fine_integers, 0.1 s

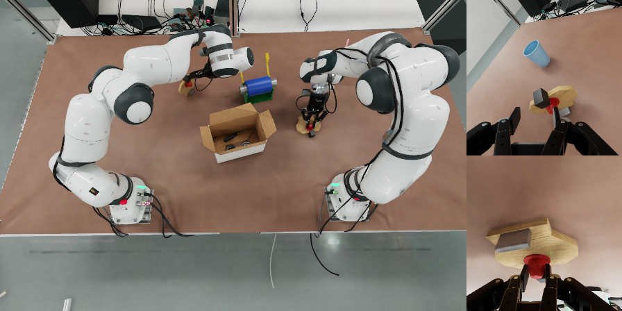R 326 -388 33, -67 7 -74, -10 -99 0, 29. L 551 213 156, 22 77 -60, 57 -60 -56, 56. Camera -151 9 1051, 30 1 -95, -1 -100 -1
32633,-38808,3280,-28894,1490,11192,2916,55051,21266,15628,-22003,-5770,-5822,5552

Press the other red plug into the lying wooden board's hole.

32716,-38848,5472,-28915,1524,11151,15,55045,21271,15633,-22003,-5764,-5838,5623
